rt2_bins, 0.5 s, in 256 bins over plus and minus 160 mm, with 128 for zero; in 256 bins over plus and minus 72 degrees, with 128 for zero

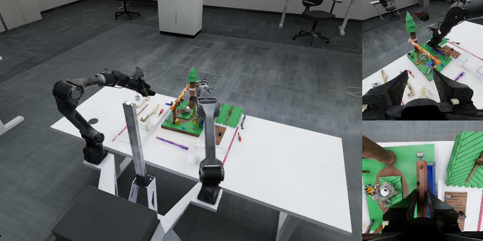R 512 -90 83, 26 6 -96, 0 -100 -6, 24. L 341 159 257, 68 -43 -59, -60 -79 -11, 59. Camera -614 -423 926, 72 31 -62, 38 -92 -1

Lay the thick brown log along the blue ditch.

0 129 134 111 127 127 131 255 122 119 138 121 127 124 102
